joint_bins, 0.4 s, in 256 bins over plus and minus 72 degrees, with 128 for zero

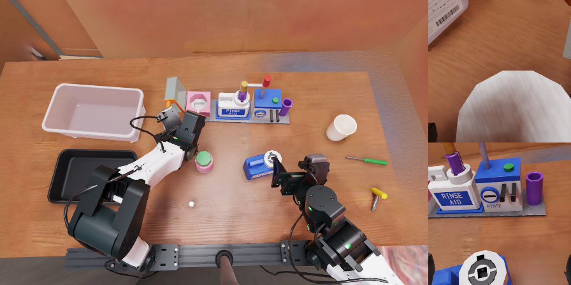R joints 33 28 16 -13 24 21, 244 -177 170, 92 11 -38, 5 -99 -16, 90. L joints -24 104 54 -11 -36 -44, 395 180 60, 60 37 -71, 49 -87 -3, 85. Camera 68 36 801, 35 0 -94, -3 -100 -1

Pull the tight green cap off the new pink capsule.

136 191 192 71 109 179 217 125 123 128 124 126 126 235
